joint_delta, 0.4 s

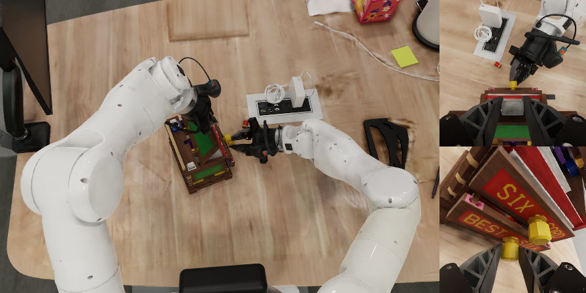R joints -14 -52 -25 -63 13 -40 9, 519 -64 63, 23 84 -49, 66 24 71, 20. L joints 133 89 -109 -81 -118 17 -41, 502 -1 259, 14 -41 -90, -95 -31 0, 24. Camera 16 -1 1169, 40 -2 -91, -7 -100 -1

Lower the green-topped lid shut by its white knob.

R499502498524504478506480 L500500500500500500500476
